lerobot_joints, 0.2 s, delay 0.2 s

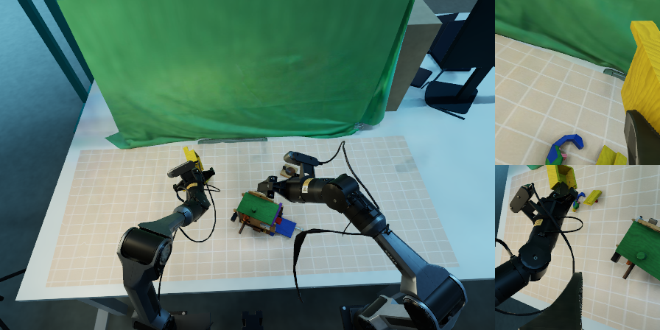R joints 35 80 -80 18 51 28, 292 -33 307, 43 58 -69, 15 -80 -58, 80. L joints -24 104 -55 -59 -35 26, 483 231 133, 89 20 -40, 31 -92 23, 3. Camera -112 33 1027, 56 0 -83, -2 -100 -2
{"right_j1.pos": 34.6, "right_j2.pos": 79.9, "right_j3.pos": -79.9, "right_j4.pos": 17.8, "right_j5.pos": 51.4, "right_j6.pos": 28.5, "right_grip.pos": 80, "left_j1.pos": -23.8, "left_j2.pos": 104.4, "left_j3.pos": -55.1, "left_j4.pos": -59.2, "left_j5.pos": -35.1, "left_j6.pos": 25.7, "left_grip.pos": 3}

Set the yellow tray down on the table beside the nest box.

{"right_j1.pos": 37.7, "right_j2.pos": 83.2, "right_j3.pos": -81.0, "right_j4.pos": 18.7, "right_j5.pos": 48.1, "right_j6.pos": 30.8, "right_grip.pos": 81, "left_j1.pos": -31.7, "left_j2.pos": 99.1, "left_j3.pos": -51.2, "left_j4.pos": -59.3, "left_j5.pos": -38.6, "left_j6.pos": 19.8, "left_grip.pos": 0}
